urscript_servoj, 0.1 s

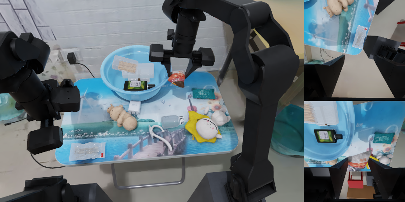R joints 17 114 104 -84 -7 23, 338 -104 143, -10 9 -99, -11 -99 -8, 45. L joints 1 68 59 -82 0 77, 169 232 148, -1 0 -100, -97 -24 1, 73. Camera -97 9 578, 61 -4 -79, -8 -100 -1
servoj([0.2976, 1.9860, 1.8156, -1.4707, -0.1220, 0.4022]) # right
rq_move(122) # right
servoj([0.0125, 1.1801, 1.0273, -1.4289, 0.0041, 1.3402]) # left
rq_move(40) # left

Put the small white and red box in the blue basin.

servoj([0.3508, 2.0390, 1.9042, -1.4693, -0.1083, 0.3650]) # right
rq_move(142) # right
rq_move(37) # left
